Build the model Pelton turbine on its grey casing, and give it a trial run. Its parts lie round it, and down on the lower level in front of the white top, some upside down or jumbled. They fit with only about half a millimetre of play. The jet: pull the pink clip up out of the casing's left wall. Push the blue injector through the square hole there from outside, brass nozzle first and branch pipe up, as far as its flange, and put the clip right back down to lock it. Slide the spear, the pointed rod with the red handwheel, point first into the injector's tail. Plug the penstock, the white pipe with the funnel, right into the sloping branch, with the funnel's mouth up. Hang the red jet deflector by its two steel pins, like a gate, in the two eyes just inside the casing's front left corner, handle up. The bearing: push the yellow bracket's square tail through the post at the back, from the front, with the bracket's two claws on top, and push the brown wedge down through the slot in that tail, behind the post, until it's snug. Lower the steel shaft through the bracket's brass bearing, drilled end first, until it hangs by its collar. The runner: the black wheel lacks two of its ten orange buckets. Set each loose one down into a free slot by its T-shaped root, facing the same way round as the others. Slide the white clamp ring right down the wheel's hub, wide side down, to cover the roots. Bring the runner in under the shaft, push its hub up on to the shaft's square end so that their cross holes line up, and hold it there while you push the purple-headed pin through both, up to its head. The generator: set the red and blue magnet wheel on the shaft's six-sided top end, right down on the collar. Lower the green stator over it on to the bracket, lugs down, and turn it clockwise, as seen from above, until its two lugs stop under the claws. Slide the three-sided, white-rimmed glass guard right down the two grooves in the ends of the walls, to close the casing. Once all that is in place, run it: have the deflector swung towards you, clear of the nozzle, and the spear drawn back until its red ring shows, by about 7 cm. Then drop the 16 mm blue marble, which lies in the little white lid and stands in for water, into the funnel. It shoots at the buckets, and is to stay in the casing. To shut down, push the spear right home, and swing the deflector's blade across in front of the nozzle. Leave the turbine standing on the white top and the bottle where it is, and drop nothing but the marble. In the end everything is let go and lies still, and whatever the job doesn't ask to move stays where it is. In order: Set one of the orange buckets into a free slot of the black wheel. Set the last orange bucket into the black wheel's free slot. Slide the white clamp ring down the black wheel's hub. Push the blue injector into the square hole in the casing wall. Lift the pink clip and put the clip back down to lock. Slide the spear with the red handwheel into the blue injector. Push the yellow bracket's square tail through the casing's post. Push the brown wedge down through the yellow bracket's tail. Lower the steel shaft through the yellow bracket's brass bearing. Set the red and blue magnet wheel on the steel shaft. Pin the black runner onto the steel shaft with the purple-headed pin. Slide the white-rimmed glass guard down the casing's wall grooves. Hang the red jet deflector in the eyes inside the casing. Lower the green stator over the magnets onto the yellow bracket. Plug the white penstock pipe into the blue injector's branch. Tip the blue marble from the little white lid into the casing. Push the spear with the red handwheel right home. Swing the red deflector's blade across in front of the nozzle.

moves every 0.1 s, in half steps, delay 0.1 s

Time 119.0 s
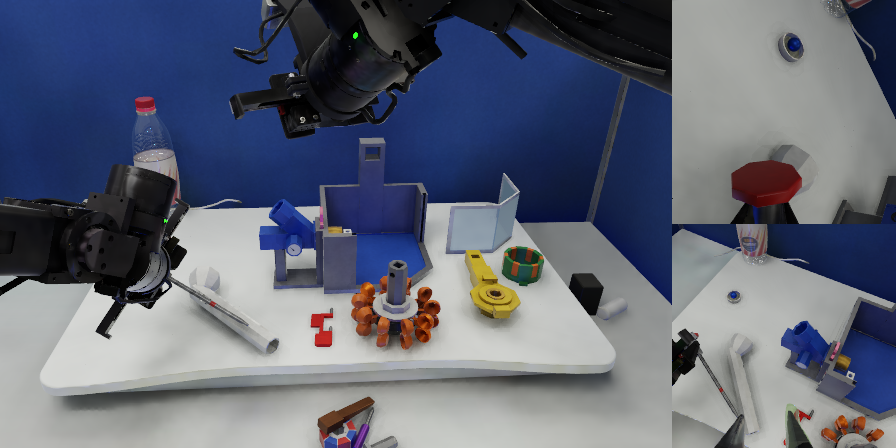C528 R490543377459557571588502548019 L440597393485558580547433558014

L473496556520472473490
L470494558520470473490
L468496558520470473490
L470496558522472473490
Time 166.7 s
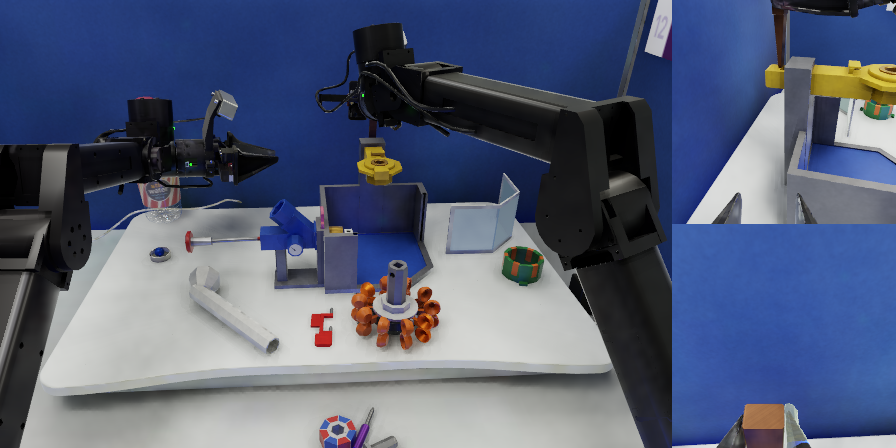C528 R516560461498527596600506501018 L475578450596510528528500404028

R492564496484496493490
R494566496484496493490
R494570496483496491490
R492576496481496491490
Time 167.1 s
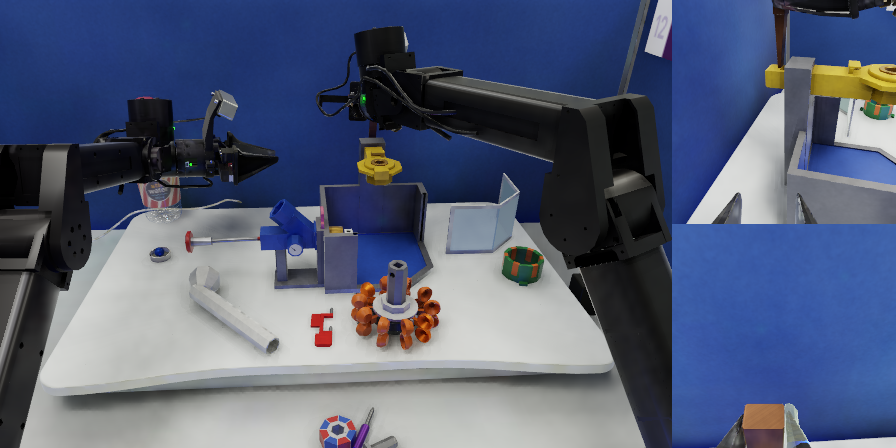C528 R516560461498525597600507501018 L475578450596510528528500404028

R492582496479496489490
R492584496477494489490
R490588495475494488490
R490594493473494486490
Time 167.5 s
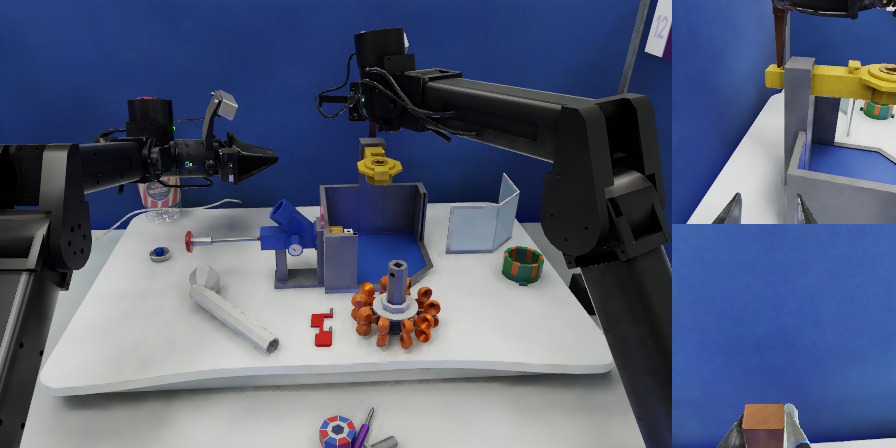C528 R516560461498524597600507500018 L475578450596510528528500404028

R490598493473494486490
R490594493473494488490
R492594496473494488490
R490588495475494488490
R490582495477494489490
R492576496479494491490
R492572496481494491490
R492572496481494491490
